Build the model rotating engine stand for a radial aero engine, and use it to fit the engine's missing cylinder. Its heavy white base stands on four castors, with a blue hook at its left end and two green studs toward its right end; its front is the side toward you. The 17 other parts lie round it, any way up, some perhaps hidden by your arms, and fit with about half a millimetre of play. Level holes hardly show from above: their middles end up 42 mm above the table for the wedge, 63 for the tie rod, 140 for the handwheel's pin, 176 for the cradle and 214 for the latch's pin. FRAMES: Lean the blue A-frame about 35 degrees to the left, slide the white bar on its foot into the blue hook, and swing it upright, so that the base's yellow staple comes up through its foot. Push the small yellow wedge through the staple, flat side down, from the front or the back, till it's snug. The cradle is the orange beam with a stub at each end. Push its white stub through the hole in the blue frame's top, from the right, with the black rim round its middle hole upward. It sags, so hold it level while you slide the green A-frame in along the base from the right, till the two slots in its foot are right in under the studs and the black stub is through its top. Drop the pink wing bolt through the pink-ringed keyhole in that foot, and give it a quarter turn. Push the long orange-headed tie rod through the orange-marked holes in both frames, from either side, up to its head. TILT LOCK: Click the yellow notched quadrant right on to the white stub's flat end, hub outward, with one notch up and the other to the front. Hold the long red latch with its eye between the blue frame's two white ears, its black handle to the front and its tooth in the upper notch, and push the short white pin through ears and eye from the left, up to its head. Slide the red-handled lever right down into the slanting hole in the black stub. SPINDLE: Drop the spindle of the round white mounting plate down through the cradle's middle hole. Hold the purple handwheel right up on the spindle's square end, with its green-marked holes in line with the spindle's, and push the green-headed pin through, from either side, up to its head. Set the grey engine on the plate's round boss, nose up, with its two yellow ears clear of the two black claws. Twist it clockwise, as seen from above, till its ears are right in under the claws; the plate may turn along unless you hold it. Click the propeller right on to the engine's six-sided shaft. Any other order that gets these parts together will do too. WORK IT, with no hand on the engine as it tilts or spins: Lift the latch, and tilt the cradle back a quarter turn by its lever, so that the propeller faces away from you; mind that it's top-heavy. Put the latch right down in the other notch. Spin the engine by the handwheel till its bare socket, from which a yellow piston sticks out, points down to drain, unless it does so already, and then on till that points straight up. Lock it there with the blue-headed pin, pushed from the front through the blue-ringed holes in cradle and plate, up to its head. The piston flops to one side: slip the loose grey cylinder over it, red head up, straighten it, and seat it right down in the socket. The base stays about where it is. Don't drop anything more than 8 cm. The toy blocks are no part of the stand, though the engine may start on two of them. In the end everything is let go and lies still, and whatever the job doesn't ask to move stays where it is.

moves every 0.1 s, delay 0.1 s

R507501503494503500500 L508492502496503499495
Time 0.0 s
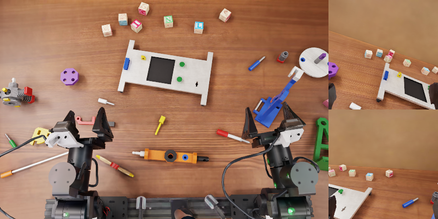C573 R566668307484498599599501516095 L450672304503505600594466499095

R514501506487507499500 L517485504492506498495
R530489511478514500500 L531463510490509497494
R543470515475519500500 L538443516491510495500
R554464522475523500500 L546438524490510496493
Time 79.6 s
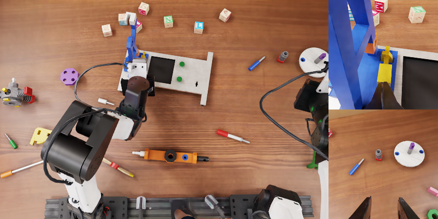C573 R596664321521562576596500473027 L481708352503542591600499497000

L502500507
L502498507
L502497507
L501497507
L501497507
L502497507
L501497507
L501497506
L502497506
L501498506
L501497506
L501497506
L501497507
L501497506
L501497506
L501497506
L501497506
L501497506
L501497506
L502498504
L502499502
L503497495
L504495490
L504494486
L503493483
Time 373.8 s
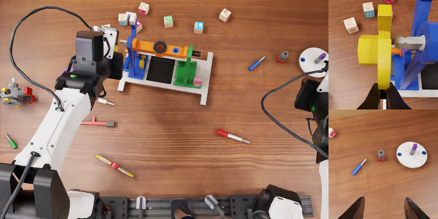C573 R596664321520562576596501474039 L463681348512572569599500483008

R501499499 L504498507
L504498507
L504498506
L503498504
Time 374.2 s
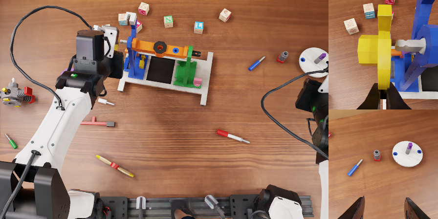C573 R597664321523562575596500471039 L464681350512571569599500483008

L502499502
hold
hold
hold
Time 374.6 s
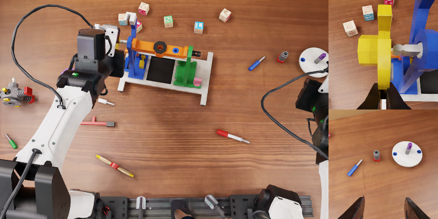C573 R597664321523562575596500471039 L465680350512571569599500483008

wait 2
L501499500
L502499500
L503500499
L504500499
L504501499
L503501499
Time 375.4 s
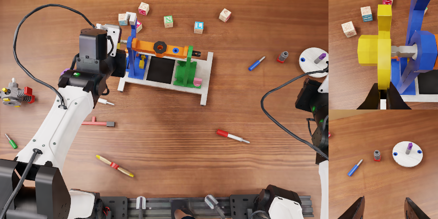C573 R597664321522562575596500471039 L466680350512571570598500482008

L504501499499501500492
L504501498
L505500498
L505500498499502499492
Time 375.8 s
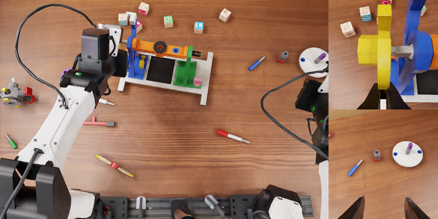C573 R597664321522562575596500471039 L467680350512571570598500483008

L505500498
L504500498
L504500498
L504501498
L503500498
L503500498
